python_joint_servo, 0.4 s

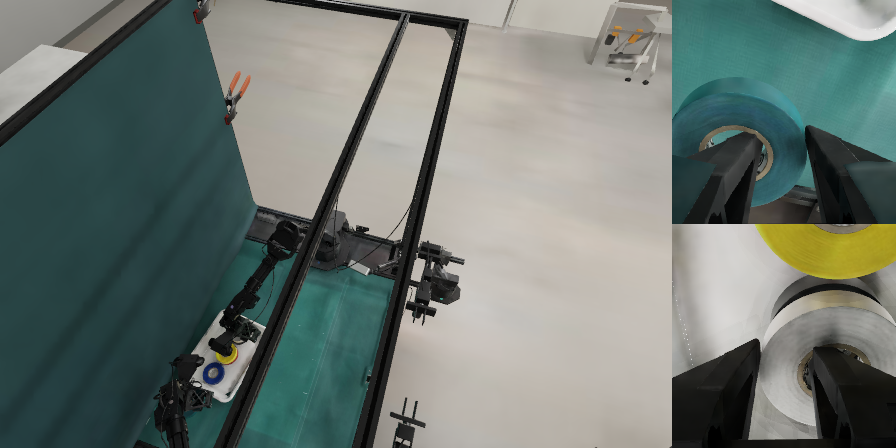R joints -20 34 -14 1 69 -13, 171 -1 25, -1 0 -100, 99 -14 -1, 25. L joints 45 -15 33 -1 72 28, 188 282 129, -1 0 -100, -95 -30 1, 22. Camera -314 368 1459, 17 -55 -82, -95 -30 0
right.servo_j([-0.357, 0.592, -0.236, 0.011, 1.197, -0.221])
right.gripper.move(0.025)
left.servo_j([0.786, -0.257, 0.574, -0.012, 1.251, 0.493])
left.gripper.move(0.022)

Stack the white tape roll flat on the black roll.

right.servo_j([-0.346, 0.597, -0.237, 0.011, 1.189, -0.217])
right.gripper.move(0.036)
left.gripper.move(0.000)
